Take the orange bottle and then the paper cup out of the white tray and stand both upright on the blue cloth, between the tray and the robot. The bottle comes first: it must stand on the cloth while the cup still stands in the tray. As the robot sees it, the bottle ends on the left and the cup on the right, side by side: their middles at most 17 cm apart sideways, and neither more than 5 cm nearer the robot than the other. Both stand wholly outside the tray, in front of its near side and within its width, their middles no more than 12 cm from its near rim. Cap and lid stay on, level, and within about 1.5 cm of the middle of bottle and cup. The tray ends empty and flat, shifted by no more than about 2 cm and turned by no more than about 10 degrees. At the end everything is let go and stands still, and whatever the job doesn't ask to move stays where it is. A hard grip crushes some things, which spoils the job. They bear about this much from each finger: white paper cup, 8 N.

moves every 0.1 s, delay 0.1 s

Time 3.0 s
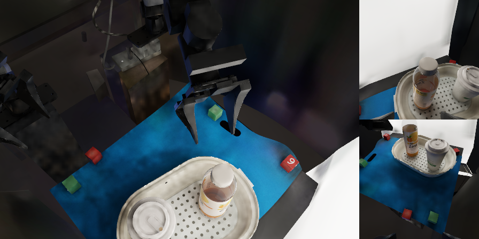C557 R427625322575560473464502407074 L518624317527543414405499469073

L491516486502505499500
L491517486502505500500
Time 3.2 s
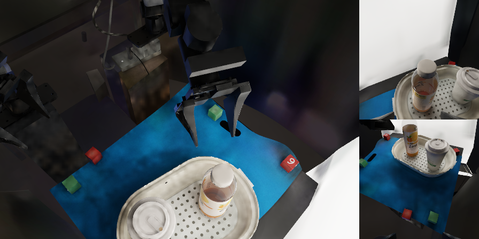C557 R427625322575560473464502407074 L517624316527542413405499470073

L492516489502504500500
L493516492503504500500
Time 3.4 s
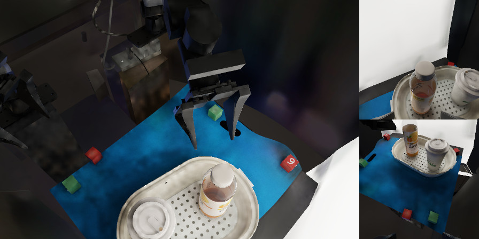C557 R427625322575560473464502407074 L517624314526542413404499471073

L493516495503503500500
L494516495503503500500
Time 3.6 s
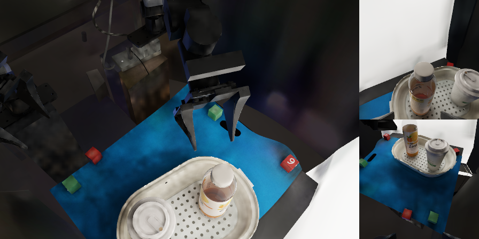C557 R427625322575560473464502407074 L517624314526541413404499471073

L494517496504503500500
L494517496504503500500
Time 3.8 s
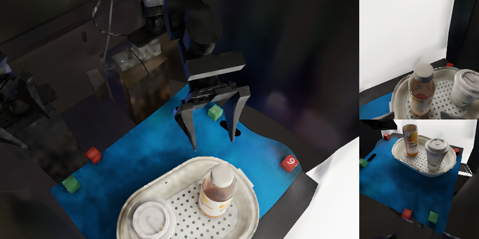C557 R427625322575560473464502407074 L517624314525541412404499472073

L494516497503502500500
L496511499
